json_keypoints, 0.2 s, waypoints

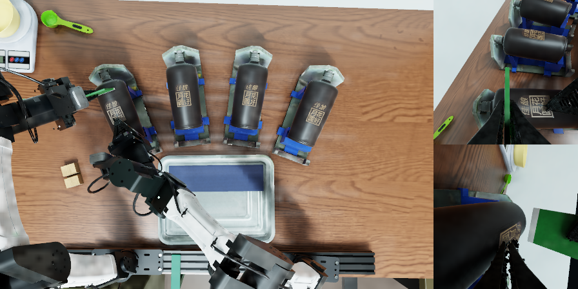R 379 252 140, 78 53 -32, 22 25 94, 0. L 432 286 217, 45 -67 -59, -89 -37 -26, 4. Camera 301 6 851, 4 0 -100, 3 -100 0
{"right": {"points": [284.8, 187.9, 177.9, 376.7, 249.4, 130.3, 381.1, 254.3, 149.2]}, "left": {"points": [378.5, 367.2, 287.1, 421.8, 282.0, 213.6, 442.9, 290.6, 219.8]}}

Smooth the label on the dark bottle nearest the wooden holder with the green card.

{"right": {"points": [282.1, 183.1, 216.9, 375.8, 247.6, 177.3, 379.4, 251.2, 196.7]}, "left": {"points": [363.0, 360.5, 323.1, 414.4, 278.2, 251.8, 431.7, 285.3, 258.9]}}
